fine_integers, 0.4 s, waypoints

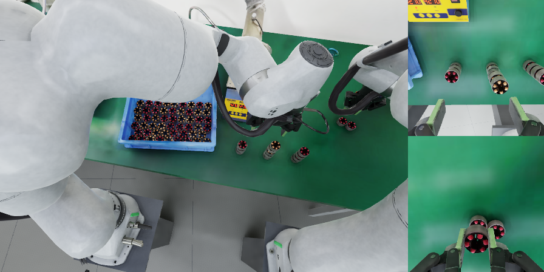R 541 -485 79, 0 2 -100, -6 -100 -2, 35. L 335 -146 179, 0 1 -100, 2 -100 -1, 91. Camera -2 -3 831, 40 8 -91, 19 -98 0
54077,-48544,7851,-31234,876,-66,3468,33530,-14648,17868,-31297,-385,-55,9080

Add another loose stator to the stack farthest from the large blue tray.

47367,-43646,11093,-31390,1160,143,41,34106,-6627,19414,-31461,-120,-17,9048
